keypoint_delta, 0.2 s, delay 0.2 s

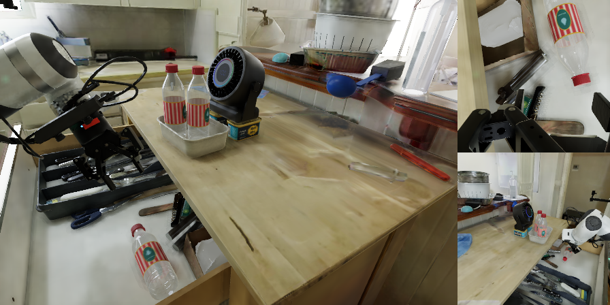R -220 346 497, 54 80 -24, -84 49 -25, 74. Camera 312, 2 47 88, 100 -4 0

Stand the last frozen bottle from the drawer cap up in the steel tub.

R531532453484525508474494470
